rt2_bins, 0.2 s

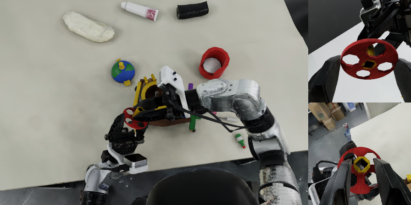R 260 62 220, 0 97 -24, 89 -11 -44, 26. L 255 71 209, 48 -43 76, 18 -80 -57, 60. Camera 94 49 686, 37 -5 -93, -13 -99 0

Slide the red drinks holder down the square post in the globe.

0 128 128 128 130 129 128 255 128 128 128 128 128 128 194
